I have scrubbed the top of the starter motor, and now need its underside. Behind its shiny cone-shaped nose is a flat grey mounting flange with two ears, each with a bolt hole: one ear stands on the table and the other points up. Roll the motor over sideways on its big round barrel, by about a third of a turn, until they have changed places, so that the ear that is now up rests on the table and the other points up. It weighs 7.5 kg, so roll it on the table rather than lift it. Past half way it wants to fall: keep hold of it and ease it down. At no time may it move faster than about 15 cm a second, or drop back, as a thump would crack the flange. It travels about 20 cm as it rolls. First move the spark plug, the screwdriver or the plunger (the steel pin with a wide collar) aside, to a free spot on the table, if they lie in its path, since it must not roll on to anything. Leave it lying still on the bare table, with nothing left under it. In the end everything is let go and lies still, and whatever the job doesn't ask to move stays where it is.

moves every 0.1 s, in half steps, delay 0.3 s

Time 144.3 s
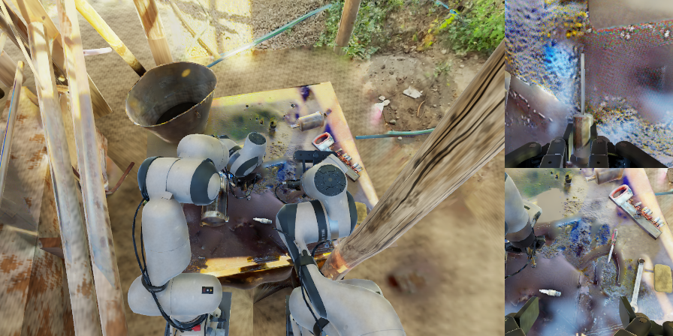C558 R541724373503589546600499495089e558672224 L486815421483598496595517527022e451671348

L499504496
L499504496
L499504496
L499504496
L499504496
L499504496
L499504496
L503482496
L508460497
L544432502501498496490
L580406505501496494490
L625412504501494490490
L653426504504492488490
L669448502504490486490
L673468501502490484490
L669498504502488482490
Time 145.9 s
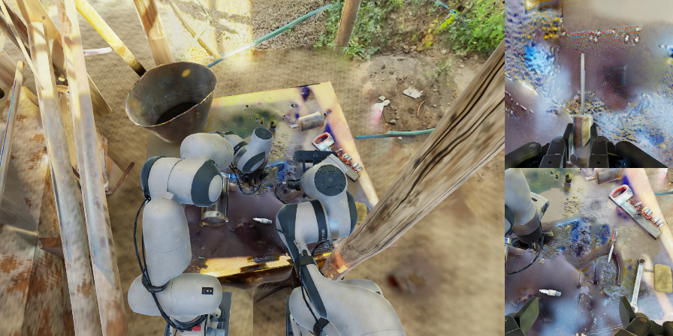C558 R541724373503589546600499495089e558672224 L498809423488599497595513529022e453671348

L660520511502488482490
L617540514500490486490
L577552516499492490490
L538544517501494492490
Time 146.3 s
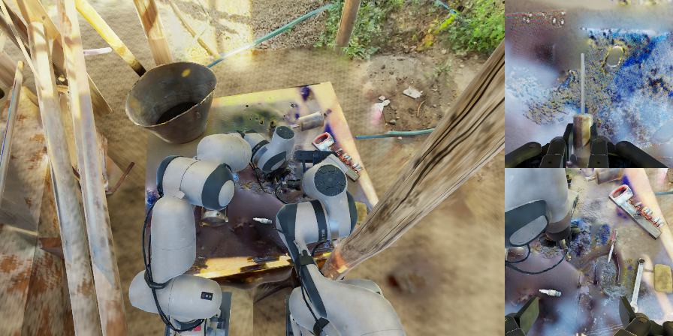C558 R541724373503589546600499495089e558672224 L524807423495600500594505533022e461674349

L516528518501494494490
L508504517503496496490
L505502511
L503502506502498498527
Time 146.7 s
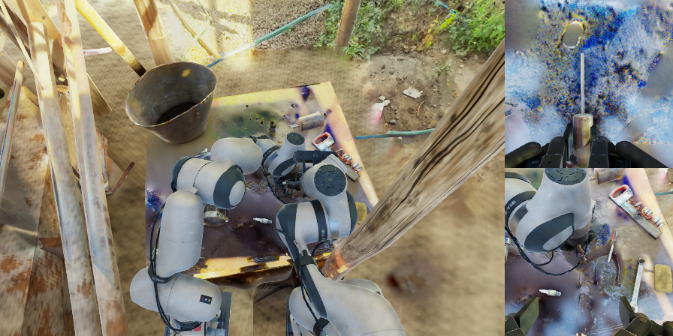C558 R541724373503589546600499495089e558672224 L535816423498600499594502535022e467682353

L503502504502498498527
L503502504500498498527
L503496504500498498519
L503486504500498498510
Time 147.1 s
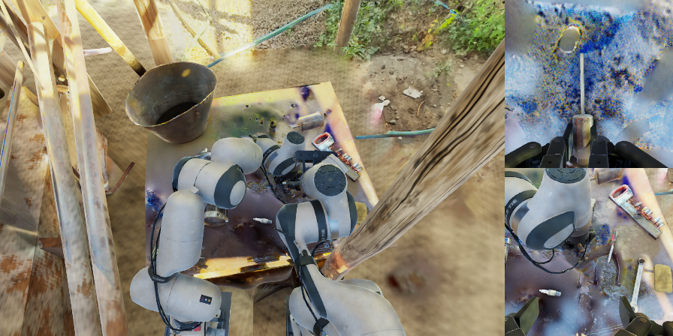C558 R541724373503589546600499495089e558672224 L536816424499600499593501536026e468683354

L504484503
L502486498
L501488496
L499490494
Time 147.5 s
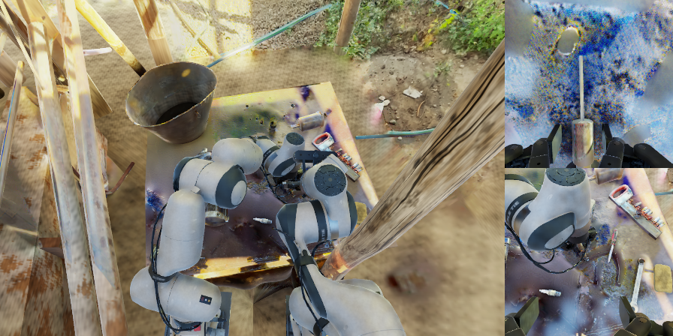C558 R541724373503589546600499495089e558672224 L536818425499600500593501536049e468685355

L497492494
L497492494
L495494493
L495496493
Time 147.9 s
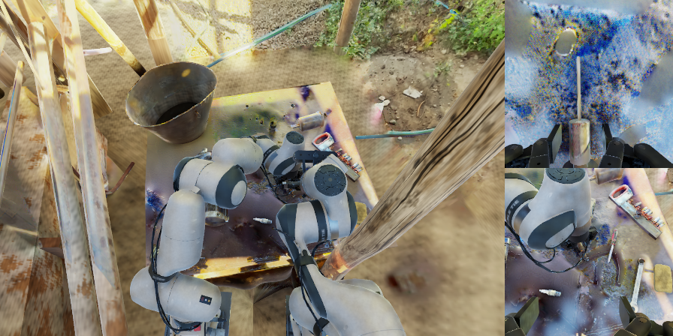C558 R541724373503589546600499495089e558672224 L537817426500600500593500537049e468684354

L493498491
L493500491
L495500493
L496500497
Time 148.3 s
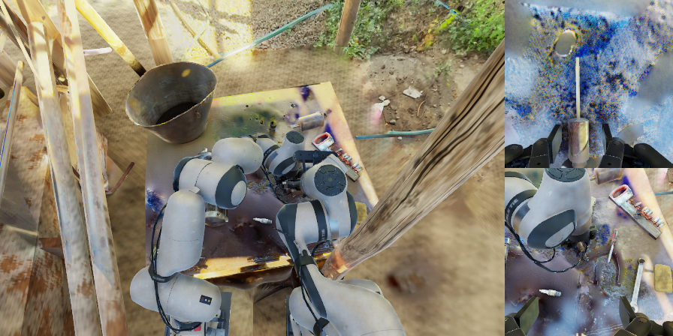C558 R541724373503589546600499495089e558672224 L537816426500600500593500537049e468684354

hold
L498478502
L498454502
L488420484500496500500
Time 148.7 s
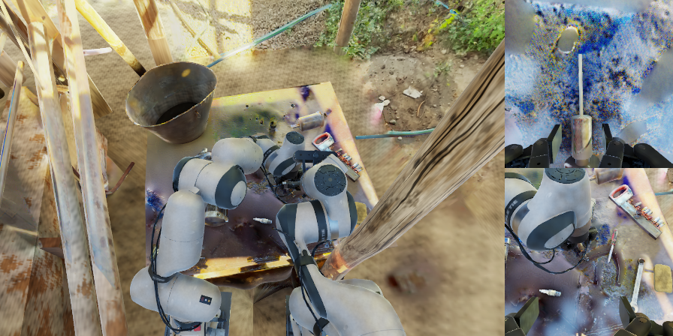C558 R541724373503589546600499495089e558672224 L536816425500600500593500537049e468683354

L480394467500490500500
L462406440500468500500
L446428418500448500500
L431462394500432502500
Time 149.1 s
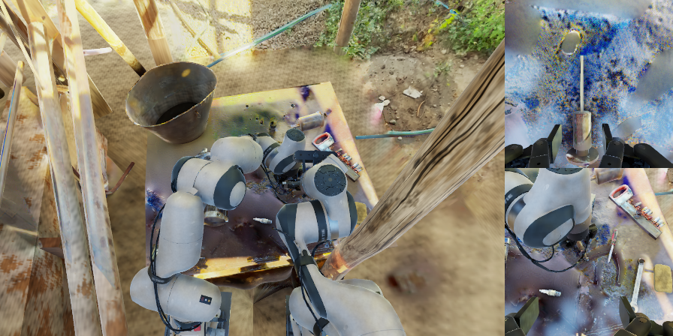C558 R541724373503589546600499495089e558672224 L536810425500600499592500539049e467680351

L427488381502424502500
L425500379504420501500
L425504379506418499500
L427500381508418499500
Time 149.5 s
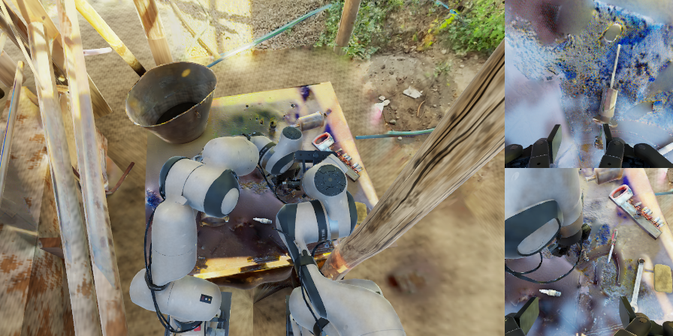C558 R541724373503589546600499495089e558672224 L530800414500600498580502559049e464668341

L429496384508420501500
L436492391508424501500
L443490400508430499500
L464490435508452499500
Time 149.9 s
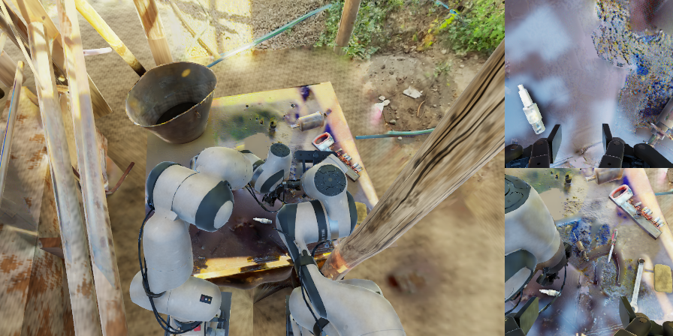C558 R541724373503589546600499495089e558672224 L519802395499600496550503586049e461659330

L484488468508472497500
L501488494508486497500
L513490508506494497500
L517494510506496497500
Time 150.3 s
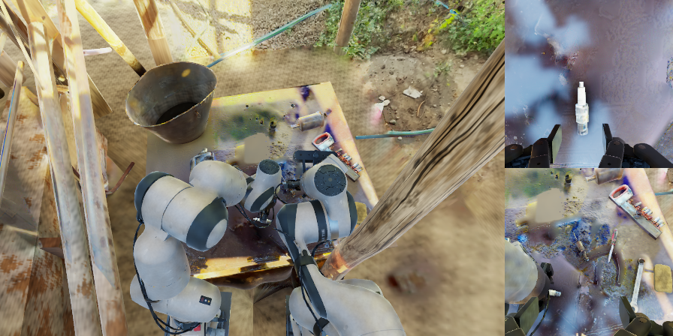C558 R541724373503589546600499495089e558672224 L510802380499600497521504598049e459653319

L521496511506498497500
L517498508
L511500508
L503500506
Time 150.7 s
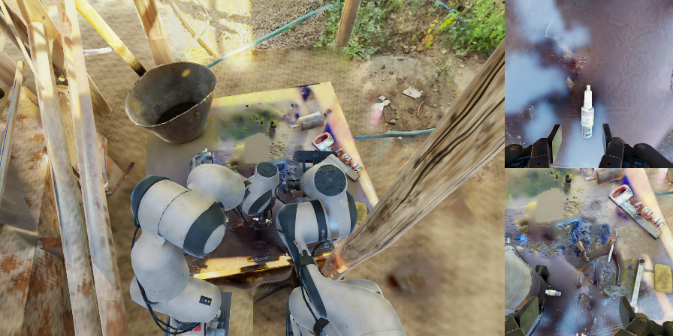C558 R541724373503589546600499495089e558672224 L509801380499600498517502599049e458651316

L499502506
L499502504
hold
hold
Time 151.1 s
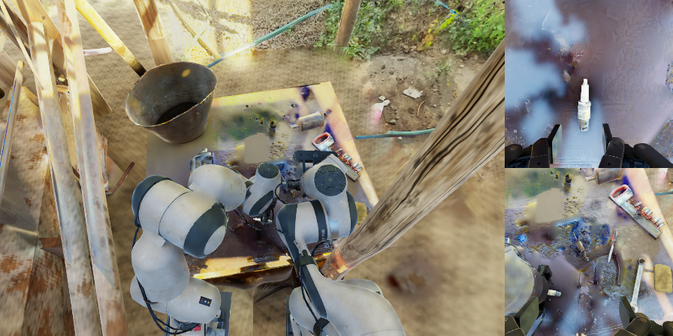C558 R541724373503589546600499495089e558672224 L511801380500600500516500599049e459651316

hold
L500522502498502500500
L498544500498506500500
L498566500498506500500
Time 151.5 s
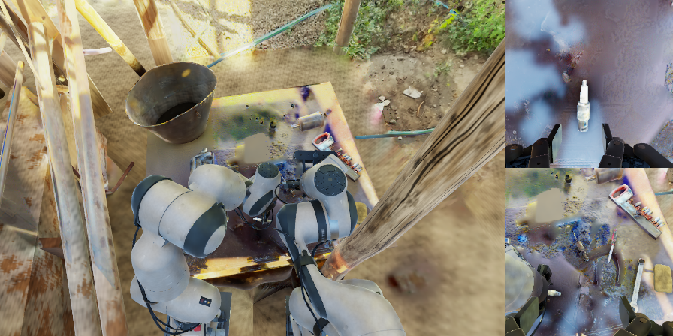C558 R541724373503589546600499495089e558672224 L510801380500600500517500599049e459652316

L498584498
L503582496
L504574497
L506556501
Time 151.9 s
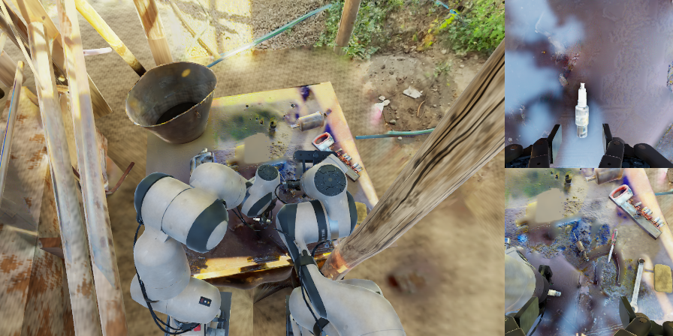C558 R541724373503589546600499495089e558672224 L510805381500600501519499598049e460653319

L507540505
L507524507
L507512507
L505506507
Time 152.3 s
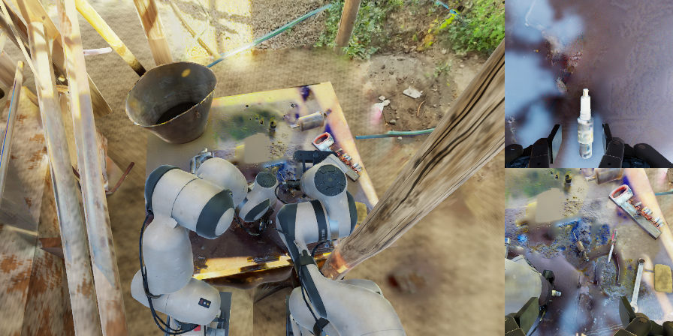C558 R541724373503589546600499495089e558672224 L509815379500600500520500598049e462657327

L505504507
L503504506500500500460
L503504504500500500460
L502504502500500500460
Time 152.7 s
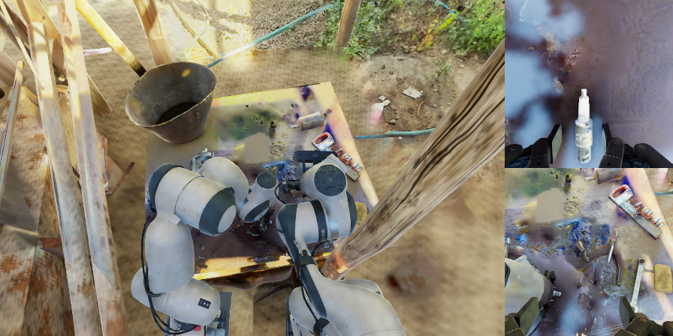C558 R541724373503589546600499495089e558672224 L510817380500600500520500598049e463659329

L502504502500500500463
L502504502500500500473
L502502500500500500481
L500502500500500500482
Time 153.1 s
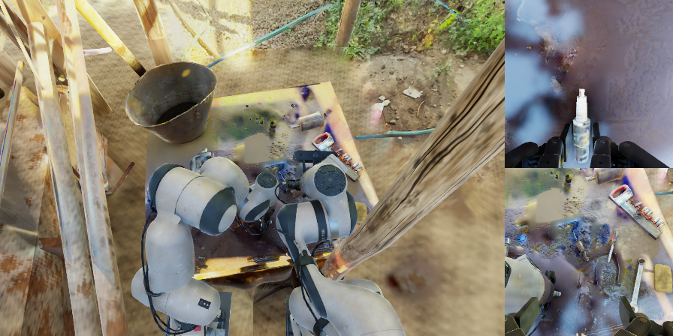C558 R541724373503589546600499495089e558672224 L510817380500600500520500598023e463659329

L500502498500500500482
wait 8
L498480498
L498458498
L476440467
L452420433
L421438399
L396462375
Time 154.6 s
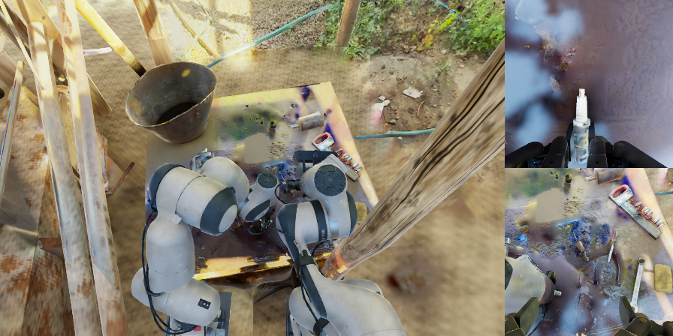C558 R541724373503589546600499495089e558672224 L511817380500600500520500598019e463658328

L405496395
L427520424
L455524460
L476520487
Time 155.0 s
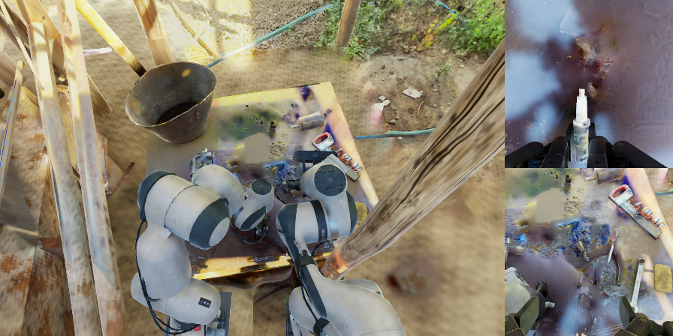C558 R541724373503589546600499495089e558672224 L504813368500600499519501598019e460654320

L490510499
hold
L498500500500500500531
L498500500500500500531
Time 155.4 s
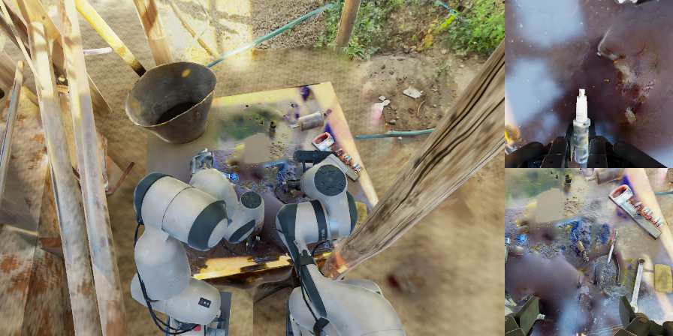C558 R541724373503589546600499495089e558672224 L497817361500600500520500598019e459653319

L498500500500500500530
L498498502500500500521
L497494504500500500513
L499494504
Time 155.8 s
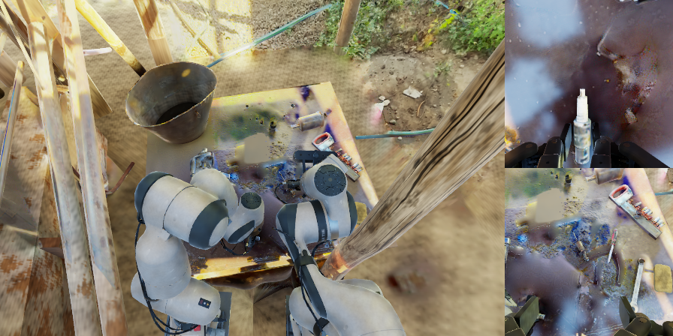C558 R541724373503589546600499495089e558672224 L497817361500600500520500598032e460653320

L499494504
L499494504
L498494502
L498494502
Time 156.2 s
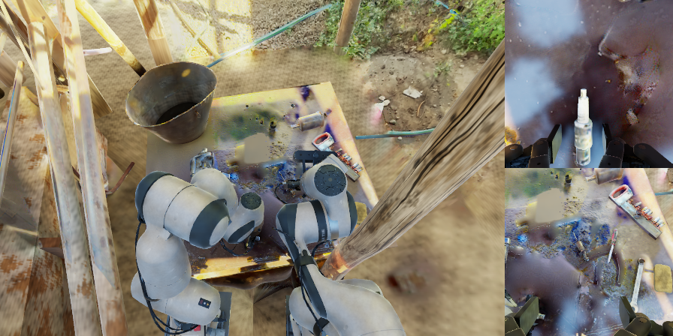C558 R541724373503589546600499495089e558672224 L497818361500600500520500598049e460653320

L498494500
L498494500
L498496498
L496498497
L497500496
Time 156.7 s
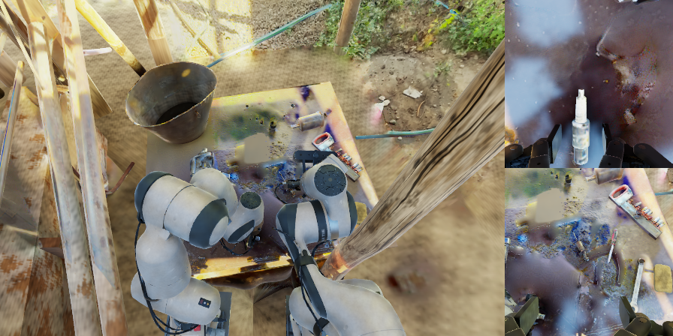C558 R541724373503589546600499495089e558672224 L497817362501600500519500598049e459653320

L495500495
L497500496
L496500497
hold
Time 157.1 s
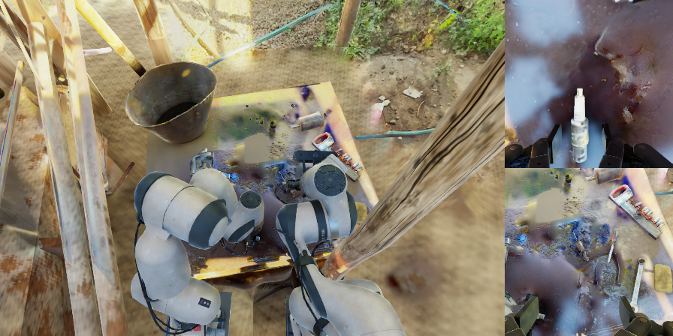C558 R541724373503589546600499495089e558672224 L497817362501600500520500598049e459653319

hold
L498476498
L498454500
L479410509501496504500
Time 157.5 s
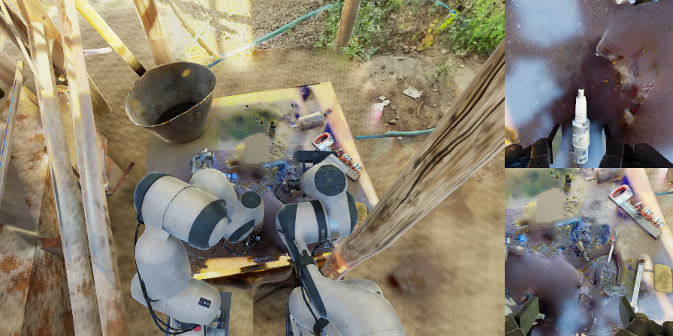C558 R541724373503589546600499495089e558672224 L497817362500600500520500598049e459653319

L459372519505490509500
L431348531506486513500
L414334537508482515500
L399336543508480517500
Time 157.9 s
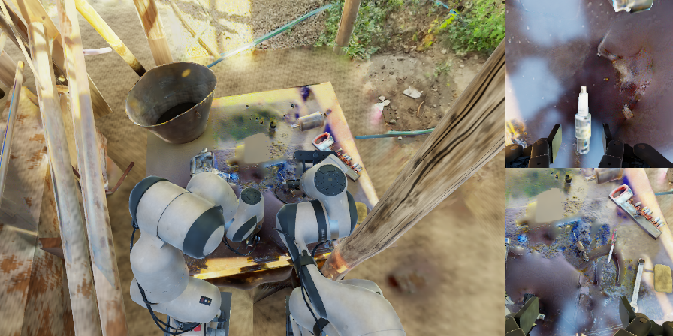C558 R541724373503589546600499495089e558672224 L496811362500600497518503598049e457650312

L393344548508478517500
L383362561506476517500
L375380574506474519500
L363410593504482515500
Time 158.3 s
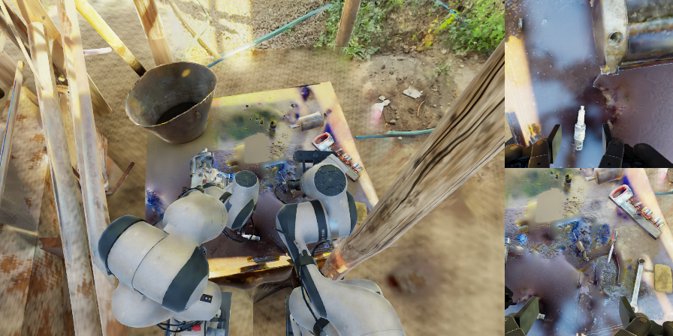C558 R541724373503589546600499495089e558672224 L484789366492600498509503600049e452646287

L355434604503490510500
L352466613501496506500
L349490619
L350512623
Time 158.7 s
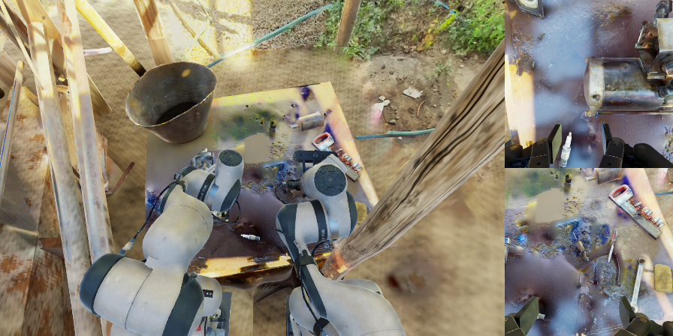C558 R541724373503589546600499495089e558672224 L466771375485599500497500600049e450647274

L353526632
L370534628
L385538622
L423534593
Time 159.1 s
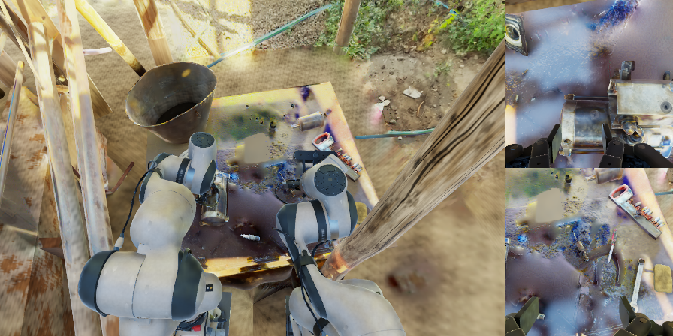C558 R541724373503589546600499495089e558672224 L445767388484599500495499600049e449646281

L455526569
L476520547
L483514536501502504500
L484510532503502504500
